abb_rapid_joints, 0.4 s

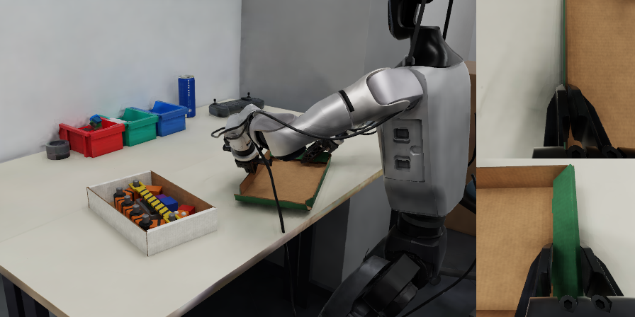R joints -22 -35 15 -23 60 65 -26, 310 -112 17, 65 26 -72, 36 -93 -2, 26. L joints -58 48 -51 14 -33 36 -45, 344 78 31, 21 -60 -77, -94 -35 2, 2. Camera -319 966 478, 58 -73 -35, -78 -62 0
T_ROB_R: MoveAbsJ [-22.2,-35.5,14.9,-23.2,59.7,64.8,-26.2], vmax, fine, tool0;
T_ROB_R: g_MoveTo 26.3;
T_ROB_L: MoveAbsJ [-57.7,48.1,-51.2,13.7,-33.4,35.6,-45.4], vmax, fine, tool0;
T_ROB_L: g_MoveTo 2.4;

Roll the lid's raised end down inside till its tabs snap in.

T_ROB_R: MoveAbsJ [-23.0,-36.3,15.7,-22.0,59.1,64.6,-24.7], vmax, fine, tool0;
T_ROB_R: g_MoveTo 15.1;
T_ROB_L: MoveAbsJ [-57.6,48.2,-51.2,14.0,-33.6,35.2,-44.9], vmax, fine, tool0;
T_ROB_L: g_MoveTo 0.0;
